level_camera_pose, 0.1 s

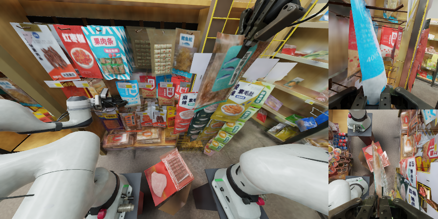R 208 55 287, -17 99 -2, -10 0 100, 4. L -240 445 545, 95 9 28, 30 -17 -94, 16. Camera 1217, 2 70 72, 100 -3 0
R552514322483599498490500600004 L440611386595509528530483406016

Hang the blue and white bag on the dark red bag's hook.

R552514322483599498490500600000 L441612382597508524525485404000
